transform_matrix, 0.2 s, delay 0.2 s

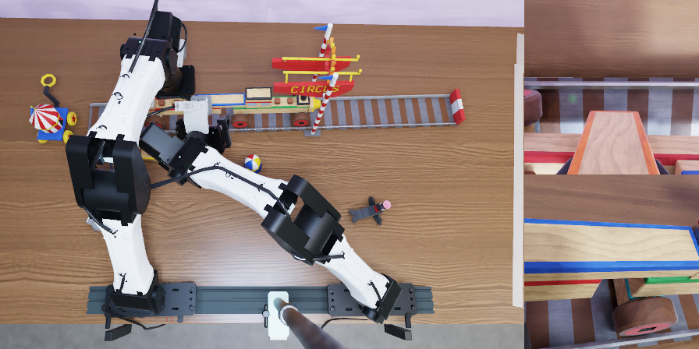R 407 115 119, 82 -27 -51, -13 -95 29, 70. L 485 202 111, 25 0 -97, 3 -100 1, 31. Camera 40 21 912, 28 -2 -96, 0 -100 2
right matrix: 0.560 -0.135 0.817 0.407 0.170 -0.947 -0.273 0.115 0.811 0.292 -0.508 0.119; gripper: 0.070
left matrix: 0.967 0.030 0.255 0.485 0.031 -1.000 -0.001 0.202 0.255 0.009 -0.967 0.111; gripper: 0.031

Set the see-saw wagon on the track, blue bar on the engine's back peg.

right matrix: 0.560 -0.135 0.817 0.407 0.171 -0.947 -0.274 0.114 0.810 0.293 -0.507 0.119
left matrix: 0.968 0.027 0.250 0.484 0.031 -0.999 -0.010 0.203 0.250 0.017 -0.968 0.107; gripper: 0.048
